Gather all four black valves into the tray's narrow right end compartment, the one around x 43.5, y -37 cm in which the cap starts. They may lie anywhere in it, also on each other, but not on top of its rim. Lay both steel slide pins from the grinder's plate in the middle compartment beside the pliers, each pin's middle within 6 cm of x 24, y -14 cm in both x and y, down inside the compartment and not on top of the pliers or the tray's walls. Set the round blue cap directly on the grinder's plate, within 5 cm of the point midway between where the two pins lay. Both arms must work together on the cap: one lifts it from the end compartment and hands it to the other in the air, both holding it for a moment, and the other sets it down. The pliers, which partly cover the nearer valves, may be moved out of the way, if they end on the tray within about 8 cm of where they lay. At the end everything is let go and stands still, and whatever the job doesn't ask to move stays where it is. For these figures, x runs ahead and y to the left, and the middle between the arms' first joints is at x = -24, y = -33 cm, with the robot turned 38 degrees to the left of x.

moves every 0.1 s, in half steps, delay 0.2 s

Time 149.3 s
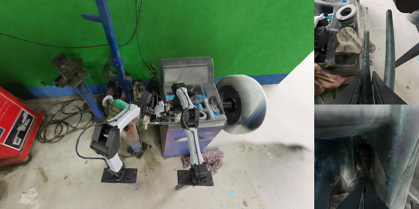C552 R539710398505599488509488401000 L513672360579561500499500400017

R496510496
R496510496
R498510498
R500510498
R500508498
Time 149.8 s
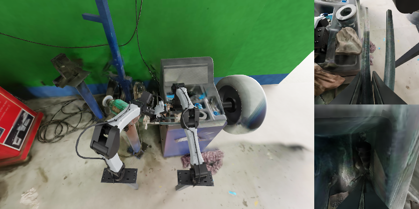C552 R539710398504599487509487401000 L513672360579561500499500400017

R500508498
R500508498
R500508498
R500508498
R500508498
R500508498
R498508498
R500504496
R502500496498498498500
R506500496
R508500498
R512500499
R516502499
R520502497
R522502497
R526502496
R530502498
R530502500
R526500498
R526500500
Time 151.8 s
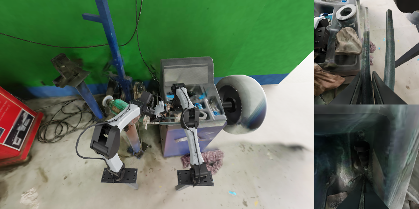C552 R539710397504599487510486401000 L513672360579561500499500400017

R526500500
R526500500
R526500500
R524500499
R522500501502500494500
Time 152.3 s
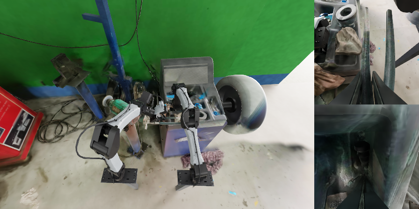C552 R539710397503599486510486401000 L513672360579561500499500400017

R522500501502502492500
R522500501500502492500
R522500501500502492500
R522500501502502492500
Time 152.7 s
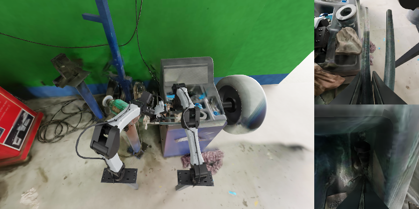C552 R539710397502599487511487402000 L513672360579561500499500400017

R522500503502502492500
R522500499500502492500
R522500501500502492500
R522500501500502492500
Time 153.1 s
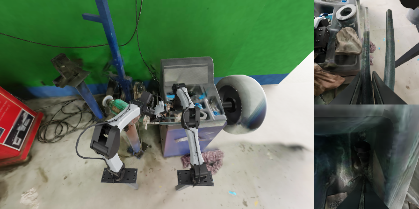C552 R539710397502599487512487402000 L513672360579561500499500400017

R518498501500502492500
R514496501502502492500
R516496503502502492500
R518496501500502492500
R522496501502502492500
R524496505502502494500
R528496500500502492500
R532496502500502492500
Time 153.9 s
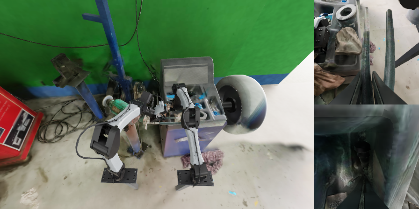C552 R539710397502599487512487402000 L513672360579561500499500400017

R532496504502502492500
R530496504502502492500
R530496504502502492500
R532496502502502492500
R532496502502504492500
R532496500500504492500
R532496500500504492500
R532496502500504492500
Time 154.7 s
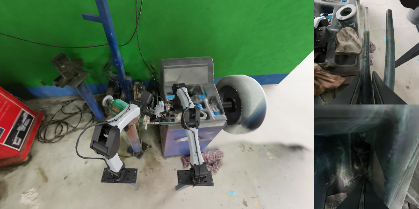C552 R539710397502599487512487402000 L513672360579561500499500400017

R530496502502504492500
R530496504502504492500
R532496502500504492500
R532496502500504492500
R530496504502504492500
R518496505504504492500
R506496504504502492500
R498496500502502492500
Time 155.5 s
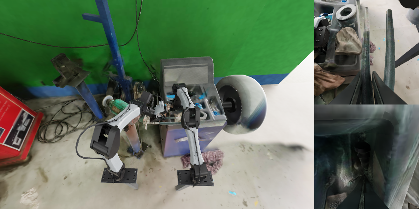C552 R539710397502599487512487402000 L513672360579561500499500400017

R490496499502502492500
R494494500502504492500
R496492502504504492500
R500492504504502494500
R504494502504502494500
R508494502502502494500
R510494499502502494500
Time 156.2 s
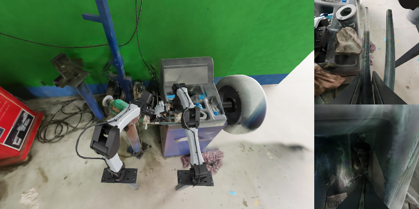C552 R539710397502599487511487402000 L513672360579561500499500400017

R514494501502502494500
R516494501500502492500
R518494501500502492500
R520494505502502494500
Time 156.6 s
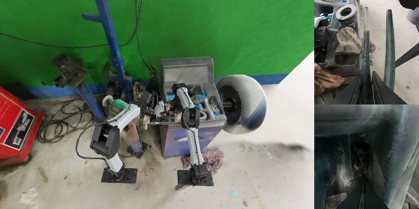C552 R539710397502599487511487401000 L513672360579561500499500400017

R524494505504500494500
R528494504504500494500
R528494502502502492500
R528494502500502492500
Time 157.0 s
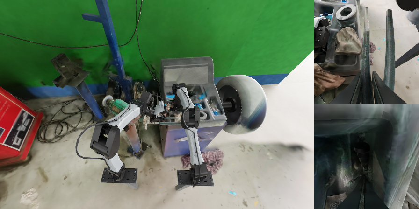C552 R539710397502599487511486402000 L513672360579561500499500400017

R528494502502502492500
R526494506504502494500
R526494500502502492500
R526494500502502492500
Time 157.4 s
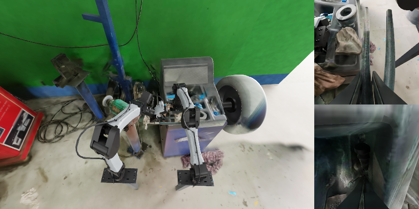C552 R539710397502599486512486402000 L513672360579561500499500400017

R526494502502502492500
R526494500502502492500
R526494502502504492500
R526494500502504492500
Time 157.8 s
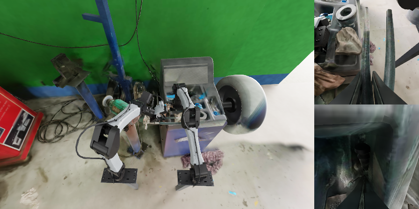C552 R539710397502599487512486402000 L513672360579561500499500400017

R524494503502502492500
R526494500502502492500
R526494502502502492500
R516494501501502490500
R508494502503502486500
R500494502505502484500
R496494502507502480500
R502494502505502480500
R504494502505502480500
R508494504505502486500
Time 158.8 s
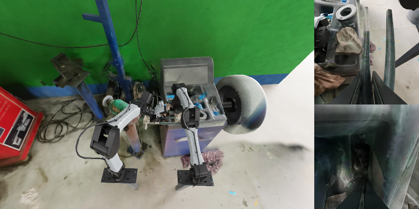C552 R539710397505599487511487402000 L513672360579561500499500400017

R512494503503502488500
R514496503501500490500
R518496503501500490500
R520496507503500490500
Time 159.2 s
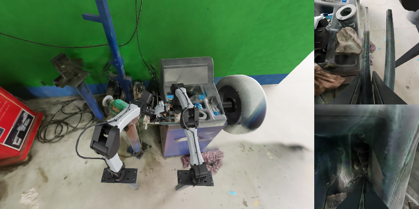C552 R539710397508599488511487401000 L513672360579561500499500400017

R520496507503500490500
R524496505501500490500
R528496504501500490500
R526496506503500490500
R526496506503500490500
R528496504501500490500
R526496504501500490500
R526496504501500490500
R524496505503500490500
R524496507503500490500
R522496503502500492500
R520496503502500492500
R520496503502500492500
R520496503502500492500
R520496503502500492500
R520496503502500492500
R520496503502500492500
R520496503502500492500
R516496503502500494500
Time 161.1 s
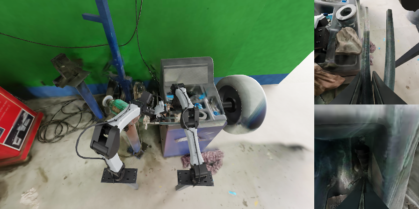C552 R540710397510599488511487401000 L513672360579561500499500400017

R508498502
hold
R496498500
R496498500
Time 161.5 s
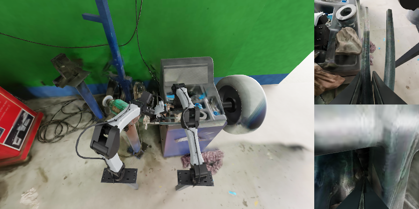C552 R543710397513598488510487401000 L513672360579561500499500400017

R496498500
R496498500
R496498500
R496498500
R496498500
R496498500
R496498500
R500498500
R502498500
R506498500
R510498499
R512498501
R516498501498502500500
R514498501
R512498505
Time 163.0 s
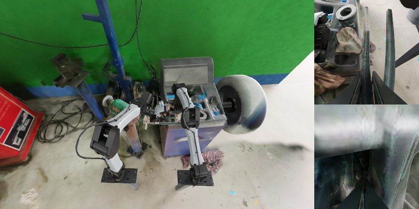C552 R543710398513598488511487401000 L513672360579561500499500400017

R512498505
R512498505
R512498503
R510498503
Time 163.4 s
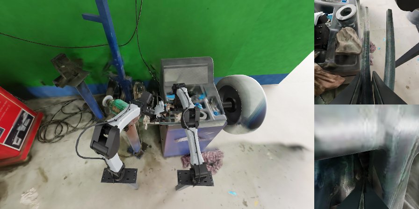C552 R543710398512598488512486402000 L513672360579561500499500400017

R510498501
R510498501
R510498501
R510498501
R510498503
R510498501
R510498501
R510492503504502498500
R510486507508502498500
R510482507508502498500
R511478511510502497500
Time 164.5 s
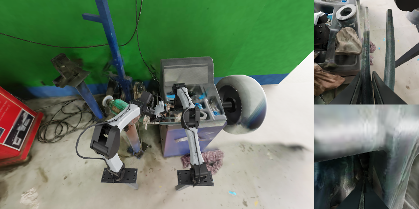C552 R544710398511599488511486402000 L513672360579561500499500400017

R511474517514502497500
R509472523516502499500
R510472527518502499500
R508472532520502499500
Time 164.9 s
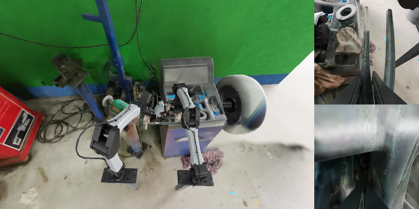C552 R544710398511599488511487402000 L513672360579561500499500400017

R504474530520502499500
R502478526516502497500
R497480516512502497500
R477480509510500501500
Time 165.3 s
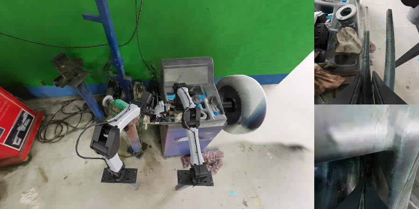C552 R543709400510599492511490401000 L513672360579561500499500400017

R460472506510498503500
R458462505510496503500
R458462505510496503500
R456464505510496507500
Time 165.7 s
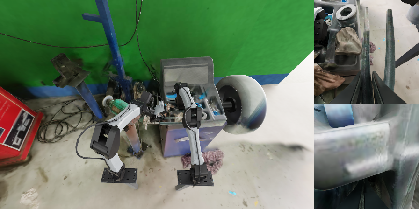C552 R548709401514599494508493401000 L513672360579561500499500400017

R454464503509496510500
R452464503509496511500
R450464503509496511500
R450464503509496511500
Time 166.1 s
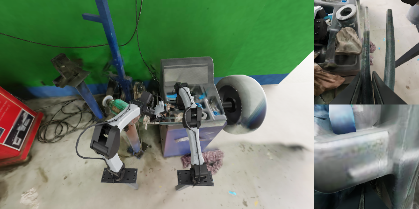C552 R549709402517598495507493401000 L513672360579561500499500400017

R452464503509494511500
R458466505509496511500
R474466504509498510500
R490468505508500506500
R498478504
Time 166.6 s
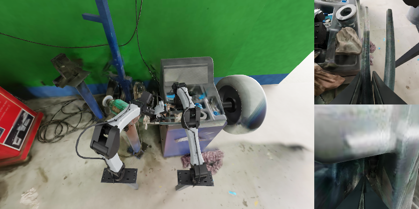C552 R544708401514599496510494401000 L513672360579561500499500400017

hold
R502512498
R502514498
R504514496
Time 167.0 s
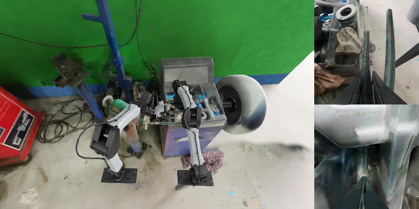C552 R543703402512599500510499400000 L513672360579561500499500400017

R504514496
R504510494
R502506498
R502506498
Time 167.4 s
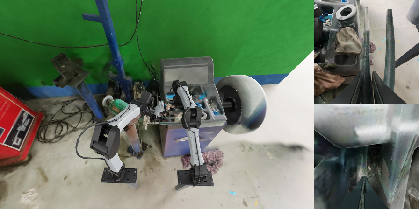C552 R543704402512599500510499400000 L513672360579561500499500400017

R502504498
R502504498
R499510490494500494500
R497516482489500489500
R495516486491500490500
R494520494495498488500
R496524492495498486500
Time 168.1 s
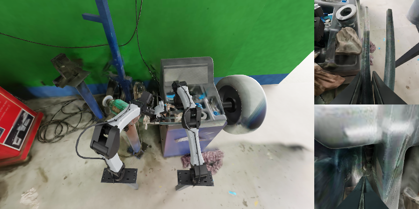C552 R543704400513599496509495401000 L513672360579561500499500400017

R499526490493498486500
R499530488491500485500
R501534490491500485500
R504538494493500484500
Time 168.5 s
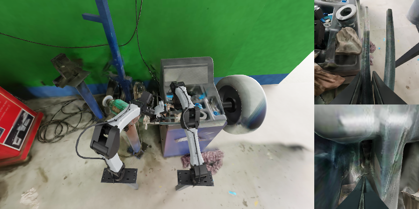C552 R542704399516599496510494401000 L513672360579561500499500400017

R504534500495498484500
R504526500497498488500
R504526502497498490500
R504520500498498492500
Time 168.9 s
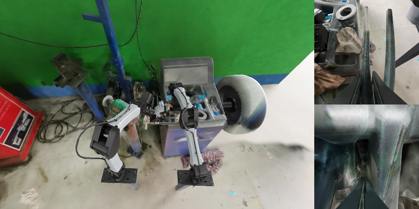C552 R541707398521597493509491401000 L513672360579561500499500400017

R504520500498500492500
R502520498496500494500
R502520498496498494500
R500518502
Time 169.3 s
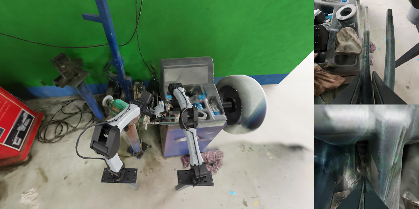C552 R542707398523597493509490401000 L513672360579561500499500400017

R500508502
R500504502
R500506500
R498506500
